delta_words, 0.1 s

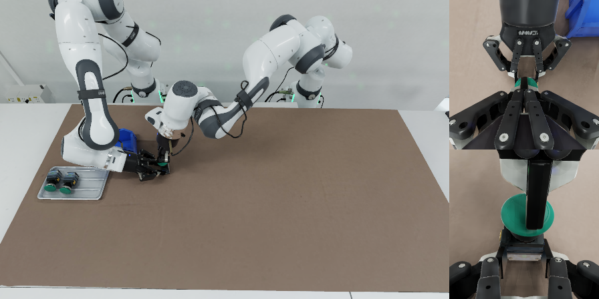R -236 859 539, 77 61 17, 24 -2 -97, 38. L -230 792 535, -37 93 -8, -23 -1 97, 0. Camera 881, 1 80 60, 100 -1 0

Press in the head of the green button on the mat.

R tipaway 0 close 38 L right 3 down 1 ccw 1 open 1
